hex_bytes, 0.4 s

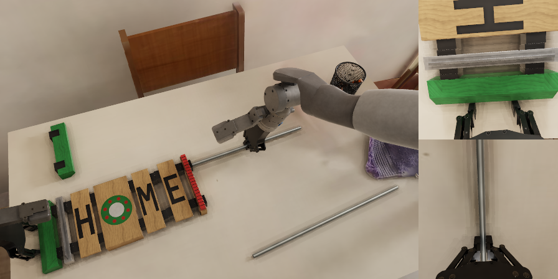R 109 791 472, -22 97 10, -36 -18 92, 8. L -426 794 206, 22 97 12, 36 3 -93, 55. Camera 811, 0 85 53, 100 0 0

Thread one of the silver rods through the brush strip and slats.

928803839800800800FFF8008008008008008003B2
